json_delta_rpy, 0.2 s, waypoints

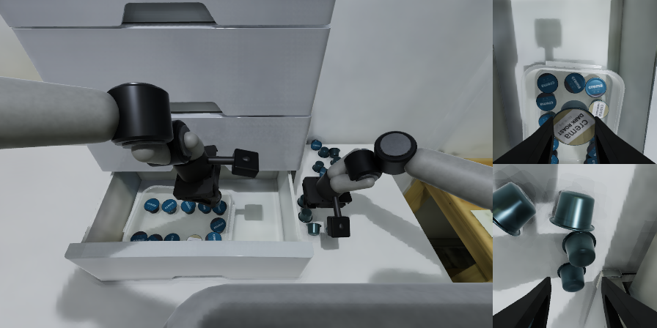R 429 -116 63, 21 13 -97, -10 99 11, 43. L 359 129 195, 11 -19 -98, -99 1 -11, 34. Base. Camera 64 61 589, 70 0 -72, 0 -100 0

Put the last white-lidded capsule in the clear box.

{"right": {"position": {"x": 0.0, "y": 2.0, "z": -4.0}, "rotation": {"roll": -0.1, "pitch": 0.0, "yaw": 0.0}, "grip": 0.49}, "left": {"position": {"x": 0.1, "y": 20.0, "z": -10.0}, "rotation": {"roll": 3.9, "pitch": -1.3, "yaw": 1.1}, "grip": 0.34}, "base": {"forward": 0.0, "left": 0.0, "turn_left": 0.1}}
